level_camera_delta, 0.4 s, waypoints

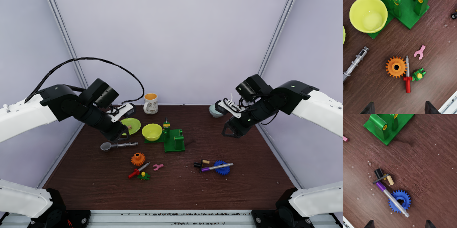R 223 416 410, -33 88 33, 70 -1 71, 51. L -179 419 390, 35 87 34, 73 -2 -69, 51. Camera 665, 0 63 77, 100 -1 0

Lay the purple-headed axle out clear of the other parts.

R476558496493463474499 L500500500500500500499
